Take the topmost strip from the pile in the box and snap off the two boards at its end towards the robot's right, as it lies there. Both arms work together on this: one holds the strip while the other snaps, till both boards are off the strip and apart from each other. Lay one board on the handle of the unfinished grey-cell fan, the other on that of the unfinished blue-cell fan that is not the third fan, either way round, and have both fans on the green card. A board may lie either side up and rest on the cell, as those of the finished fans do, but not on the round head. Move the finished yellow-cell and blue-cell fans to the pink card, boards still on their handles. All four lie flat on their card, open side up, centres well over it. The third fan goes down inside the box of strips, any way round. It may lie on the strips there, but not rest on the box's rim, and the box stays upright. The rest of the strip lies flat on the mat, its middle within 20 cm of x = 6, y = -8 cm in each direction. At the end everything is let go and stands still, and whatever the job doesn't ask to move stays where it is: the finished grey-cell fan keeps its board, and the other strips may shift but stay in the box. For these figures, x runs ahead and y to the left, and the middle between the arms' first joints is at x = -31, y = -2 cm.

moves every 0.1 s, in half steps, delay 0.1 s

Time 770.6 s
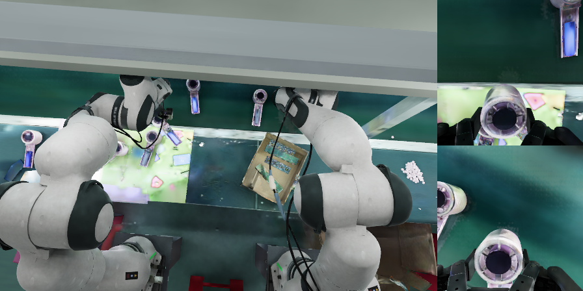C576 R578773372494598519594500533060e566644262 L438766348500600500600500491060e422629254

hold
hold
hold
R480478486500494500490 L461498497500506500490
R458458473500486500490 L421498494500512500490
R420430448498474501490 L373498491500520500490
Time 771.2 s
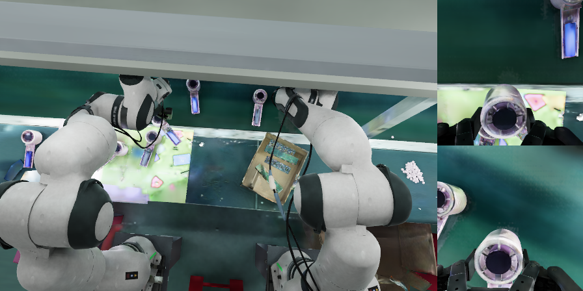C576 R578773372494598519594499534060e565644261 L437766349500600500600500490060e422629255

R387404421500464503490 L341498484500524500490
R359408392498456504490 L327496478500526500490
R346420371497450503490 L328494472500528500490
R341450357497446503490 L333492473501530502490
R345476351496444501490 L338490471501532502490
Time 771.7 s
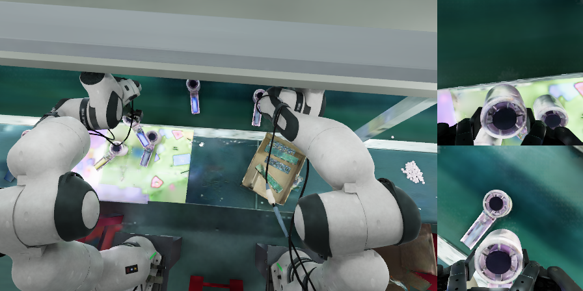C576 R556761364490598519585499553060e563636251 L406767348500600499597500476060e414629254

R349492353497442500490 L340490474502532499490
R354500359500442500490 L341490479502532499490
R356500368501442502490 L338490484502530499490
R357500372503442500490 L337494486500530500490
R360498375503444500490 L336498488499532498490
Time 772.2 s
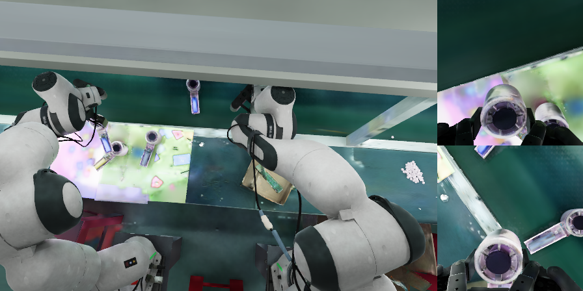C576 R524760342484598511562502579060e559630241 L374765344500600501591501459060e406630253

R360498378504444499490 L339502489496532498490
R361498380504444499490 L343512490496530498490
R362498381506444500490 L347520492496530498490
R362500384504442502490 L383556496496524498490
R364500385504442502490 L416586498495518497490
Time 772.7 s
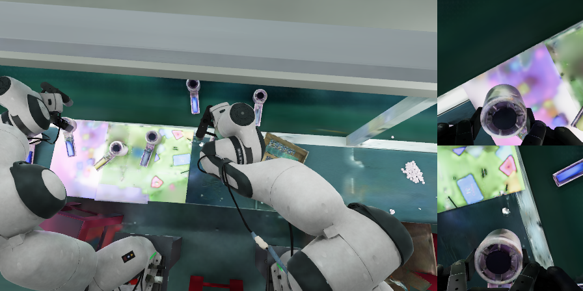C576 R494761322480598505532502595060e554628235 L343766342499600502583502444060e397634256

R365502390503444500490 L459604501495512497490
R362506392503444500490 L484606509497508497490
R358508398503444500490 L495580512
R353512400503442500490 L499552511
R351514404502442499490 L499524511
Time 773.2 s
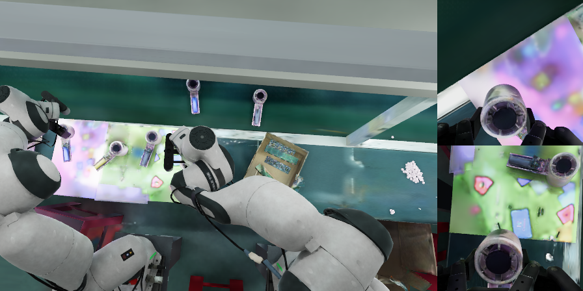C576 R466761301479598500500500600060e548629233 L335782340501600499580499440060e389642264

R348516404499442498490 L499506511
R353528407499444498490 L499498508
R357538412499446498490 L501498507
R392574437497458497490 L504500505
R425606456497468497490 L504500502
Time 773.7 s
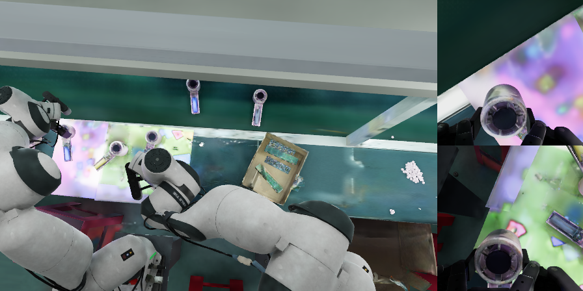C576 R439764283480598495468499595060e537635236 L335784341501600499580499440060e388644265

R460622482496480498490 L504500502
R480624499497488500490
R488594505500492500490
R491562505501492502490
R490528504503492503490
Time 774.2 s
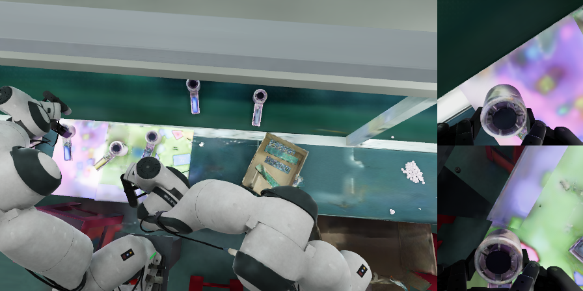C576 R433783278482598490460502592060e527645243 L335784342501600500579499439060e388644266

R491508502503494503490 L502502496
R494502502504494502490 L502502496
R497504500504494502490
R497504500503494500490
R499504498503494500490
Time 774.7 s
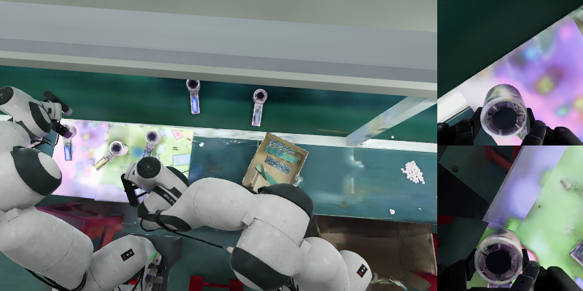C576 R432785279482598490460501592060e526647245 L335784342501600500579499439060e388644266

R499504498503494500490
hold
hold
hold
hold
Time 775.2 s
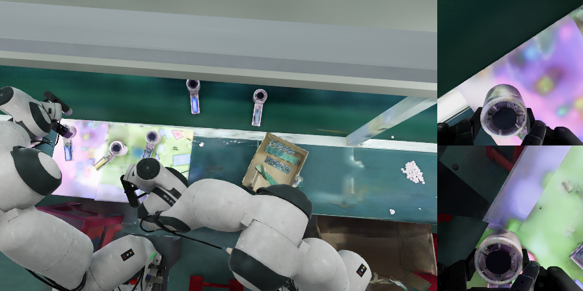C576 R432786279482598491457500590060e526648244 L335784342501600500579499439060e388644266

hold
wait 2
R502500499498500501522 L499498498500500500522
R502500499498500501522 L500496500500500500522
R502500499498502501522 L500496500500500500522
R503498497498502501514 L500496500500500500515
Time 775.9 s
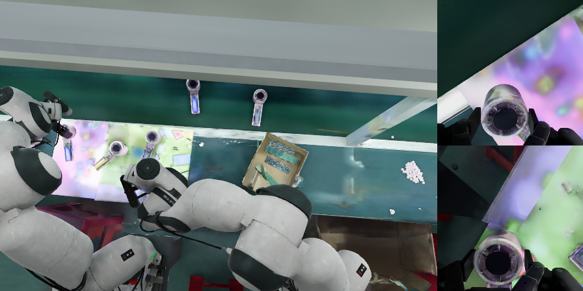C576 R431786279481598491457500590073e525647244 L335784342501600500579499439071e388644265

R507470502 L503470497500500500506
R511440504499506498500 L506444495
R544420533499524498500 L543424473500506500500
R581406557497544500500 L583414449497510500500
R625424580496562498500 L626434420496516498500
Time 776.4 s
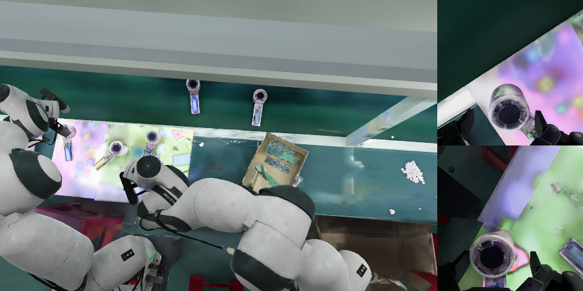C576 R432781283479598493462498592082e528645244 L336778343499600502578502438082e391641262

R654448592496572495500 L653456402493520498500
R663470594496578495500 L662476391494520500504
R659484592497582497500 L661486392497522500500
R651488589497582500500 L655490395500522503505
R647488590497582500500 L650490399500522503500
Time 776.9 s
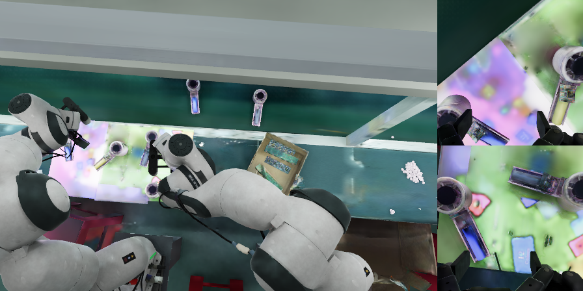C576 R457775304479598502504499600082e538638242 L363772329502600500571498430086e403629250

R644486590497582500500 L631488410501520504500
R641484592498582501500 L615486422501516504500
R639484594498582501500 L572484448502508506500
R638486592497582503500 L539486472502504506500
R637488593497582503504 L512486490
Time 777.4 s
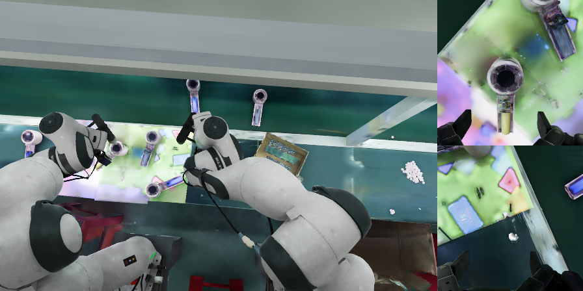C576 R484775326484598512551498586082e544636244 L385772315502600499563498422087e412623238

R634488596498582504500 L500490500
R631490599498582504500 L498494504
R624492604498582504500 L498494504
R623496611498582504500 L498496504
R622502614497582503500 L497496503
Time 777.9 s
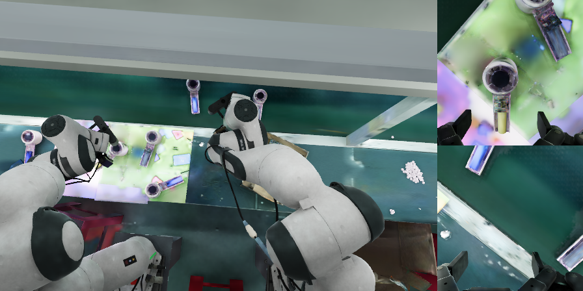C576 R511773345490598519586498551086e548637247 L386771314501600500563499422087e413622235

R622506614496584501500 L496498501
R624508615494584502500 L494498500
R614508610494578502500 L496500498
R606510607494574502500
R566510573494552502500
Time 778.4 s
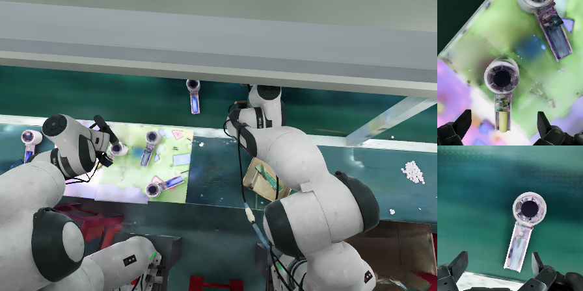C576 R536772365500597523600499504086e548642254 L386770314500600500563500422087e414622235

R530510543494532502500
R500508518494516502500
R488506505494510505500
R490502501494508505500
R490500498493508504500
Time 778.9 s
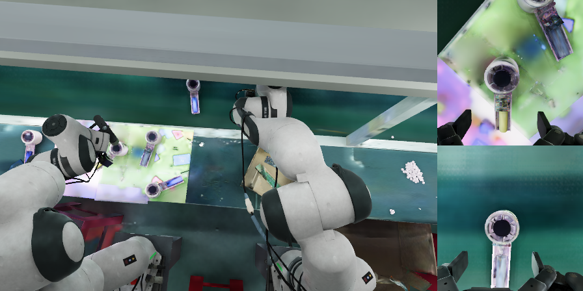C576 R543773373504597523599499489086e547646259 L386770314500600500563500422087e414622235

R492500499494506502500
R494500500
hold
hold
hold
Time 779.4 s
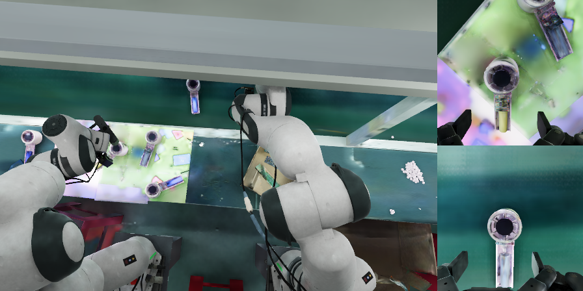C576 R542773373503598520599500486086e547647260 L386770314500600500563500422087e414622235

hold
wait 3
R506508519 L510510515
R510516536 L522522529
R513528552 L534534542
R516538561 L540546555499498498500
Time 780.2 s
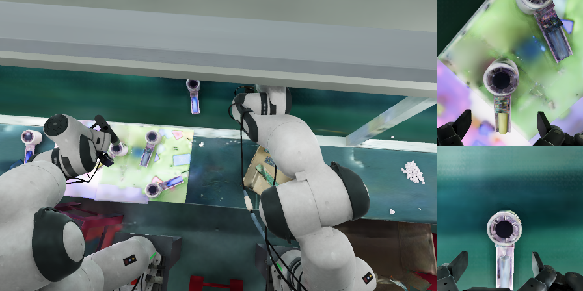C576 R543774375503598520599500485086e547649261 L387771315500600500563501422087e414622236

R513548555500500500500 L535556552
R508552546 L526562549
R503552531 L513564536
R500550521 L506562529
R499546517 L503560521
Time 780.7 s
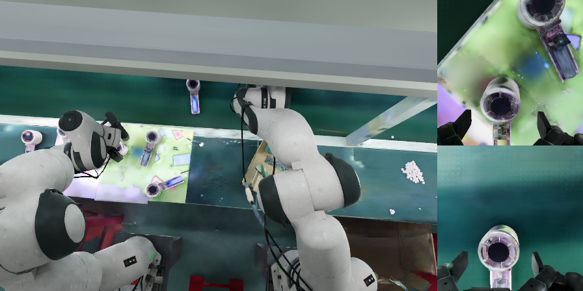C576 R545782381503598519598500483086e548656268 L393778320500600500563500422087e411625245

R500542516 L501558520
R500528516504494499500 L502544517
R502516517504494499500 L499532517
R500504516506494500460 L497520515498498501460
R502498514506496500460 L496512514500498503460
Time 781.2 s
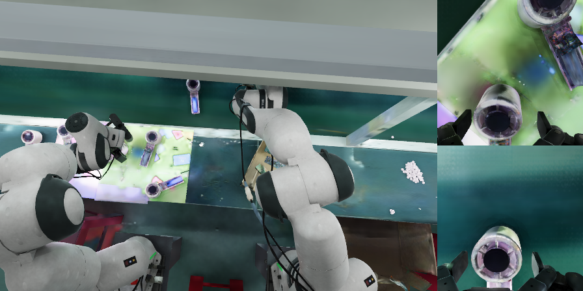C576 R545789381504598518599499483084e547661270 L393785321501600500563499422086e409628251

R501496513506496500460 L495508512501498502460
R502496511506496500460 L495508512500498500460
R502498509504496499460 L495508510500498500460
R502500506503496500460 L497508505498498501460
R501480502503498500460 L497482505500500500460
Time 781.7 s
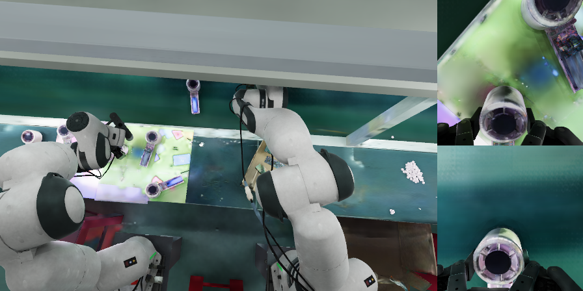C576 R545788383503598519599500484060e547661271 L393785322500600500563500423060e409628252

R501460502 L497456505499500498460
R495430488 L490420504
R491404474 L483388499
R485404452 L464386495
R481418426495500497490 L448398492
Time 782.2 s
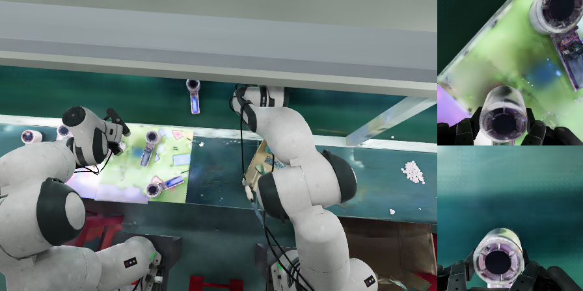C576 R543782386502597523599502485060e548659269 L391778325499600501564501423060e410627249

R488448425492500497490 L458430486
R498470433490502495490 L474460483
R508484448490504495490 L496480483496504495490
R514490458493506495490 L507488483496504495490
R514490464493506495490 L508488485496504495490
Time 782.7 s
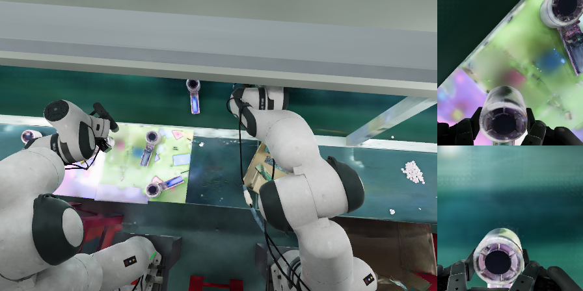C576 R540775381501597523599502487060e547652264 L384769325498600501565503424060e412624241

R512488465493506495490 L508488485496504495490
R506486471495504497490 L506488489498504494490
R503486479 L505488493
R501490489 L503490497
R502496496 L502494499
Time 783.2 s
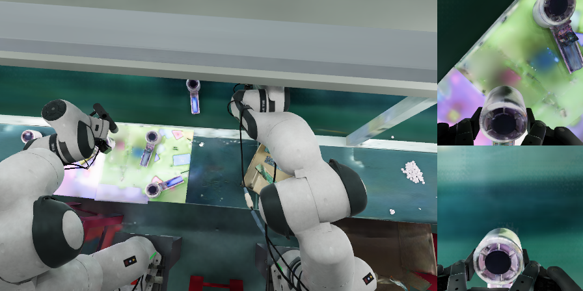C576 R541773377503598520599500485060e547650262 L385768324500600500563500423060e412624240

hold
R501506504
R500506506 L500504497
R500504506 L500504497
R498504507 L500504497
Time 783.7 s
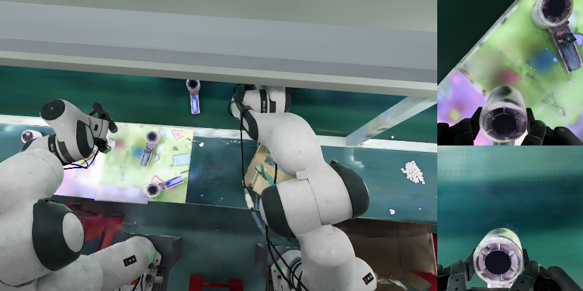C576 R542773376503598520599500484060e548648261 L385767324501600500563500422060e412623239

R498504507
R498504507
R498504507
R498504507
R498504507
R498502507
R498502507
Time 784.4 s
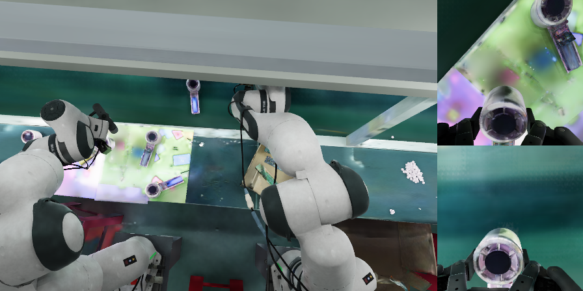C576 R542773376503598520599500484060e548649261 L386767323501600499563499423060e412623239

R498500507
R498500507
R498500504
hold
hold
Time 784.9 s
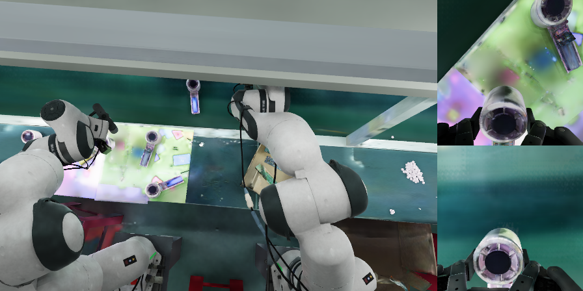C576 R541773376503598520599500485060e547649262 L386767323501600499563499423060e412623239

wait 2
R463500482 L471508506501480502490
R428500462500502500490 L443514510501462502490
R381500439500504500490 L405524516501438502490
R351498417502506499490 L379532523498422501490
R340496404502508499490 L370554528498416501490
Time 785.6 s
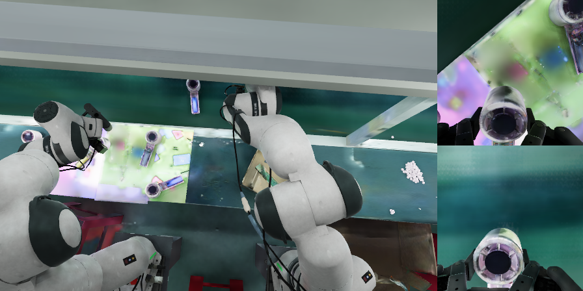C576 R530774373503598520599500484060e543649260 L378768323500600501576500435060e410624241

R343492395502508499490 L374574532497416500490
R353488395500510500490 L411592529497440500490
R361484398500510500490 L449604526497462500490
R365484400500510500490 L477586522498480501490
R365486400499510498490 L492564518498488501490
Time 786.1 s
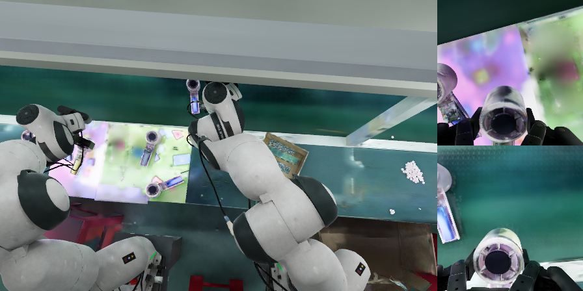C576 R496775358503598521598500481060e531648251 L361780325501600500594500467060e401630252

R367486398499510498490 L495534515498492501490
R364486401497510497490 L495514515498494501490
R370500411497510497490 L495504515
R377514422499510496490 L496504514
R421548452499508496490 L498504510
